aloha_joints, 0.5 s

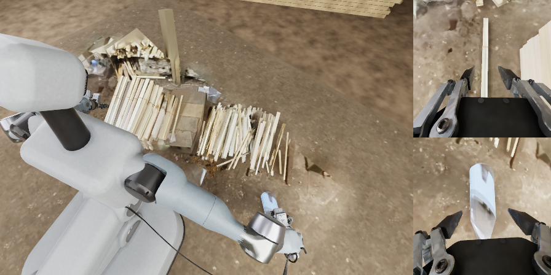R joints -67 11 -34 52 59 26 -23, 222 -699 107, 47 7 -88, 50 -84 21, 101. L joints 66 -33 -12 -67 -70 21 -11, 455 634 125, 54 26 -80, 37 -93 -5, 53. Camera -112 -439 1290, 46 21 -86, 41 -91 0
[1.153, -0.581, -0.210, -1.164, -1.230, 0.374, -0.194, 0.52, -1.177, 0.199, -0.589, 0.903, 1.024, 0.448, -0.399, 0.99]

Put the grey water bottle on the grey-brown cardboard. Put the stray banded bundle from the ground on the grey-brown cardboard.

[1.104, -0.632, -0.150, -1.034, -1.177, 0.347, -0.106, 0.52, -1.177, 0.199, -0.589, 0.903, 1.024, 0.448, -0.399, 1.00]
